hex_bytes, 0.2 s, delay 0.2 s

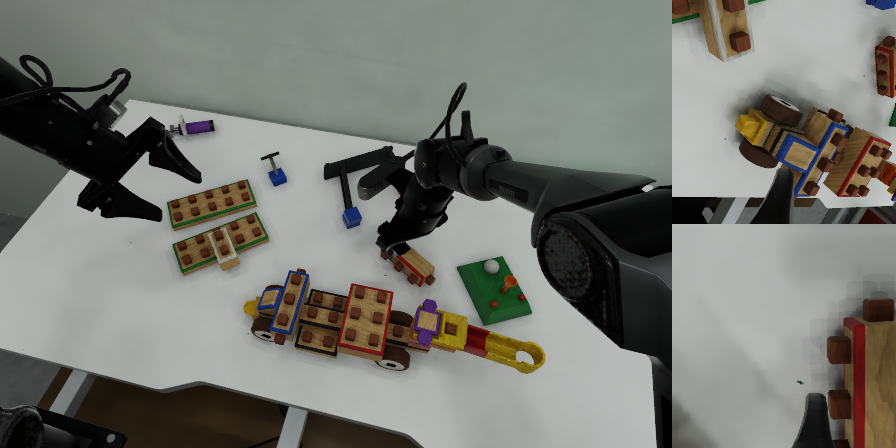R 110 574 370, -13 99 11, 76 3 65, 58. L -212 417 341, 60 80 6, 75 -59 31, 73. Camera 643, 0 82 57, 100 0 0

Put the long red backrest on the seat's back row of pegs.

7FD80081C7F17F67FA6A58117F17F47EF7F37F943E
